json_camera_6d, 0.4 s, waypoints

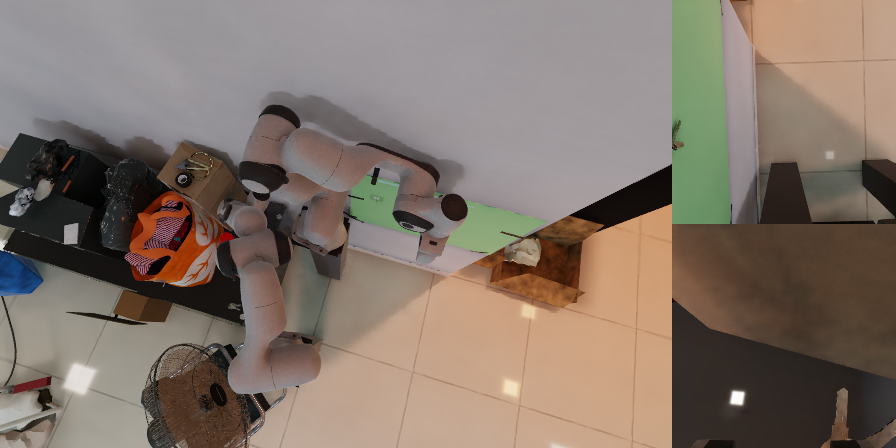R -400 -23 1593, -38 34 86, 18 -88 43, 38. L 284 39 1102, -1 28 96, -29 92 -27, 78. Camera 1561, 0 -29 -96
{"right": {"position": [-0.400, -0.023, 1.593], "rotation": [-0.907, -0.321, -0.274, 0.182, -0.883, 0.433], "gripper": 0.038}, "left": {"position": [0.284, 0.039, 1.102], "rotation": [0.958, 0.276, -0.074, -0.285, 0.919, -0.272], "gripper": 0.078}}

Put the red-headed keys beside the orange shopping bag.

{"right": {"position": [-0.404, -0.020, 1.610], "rotation": [-0.898, -0.315, -0.305, 0.170, -0.891, 0.421], "gripper": 0.038}, "left": {"position": [0.284, 0.039, 1.102], "rotation": [0.958, 0.276, -0.074, -0.285, 0.919, -0.272], "gripper": 0.078}}
